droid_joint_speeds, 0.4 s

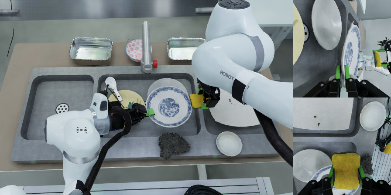R joints 5 -19 19 -132 11 104 105, 353 -209 189, -19 0 -98, -98 -9 19, 44. L joints 33 -55 -81 -156 -143 114 26, 341 -32 122, 31 -87 -38, 13 -36 92, 7. Camera -4 4 878, 48 -3 -88, -4 -100 2

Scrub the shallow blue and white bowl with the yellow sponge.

[-0.12, 0.05, -0.15, 0.09, -0.13, 0.03, -0.21, 0.94, 0.20, 0.08, 0.11, -0.06, 0.19, -0.11, 0.12, 1.00]
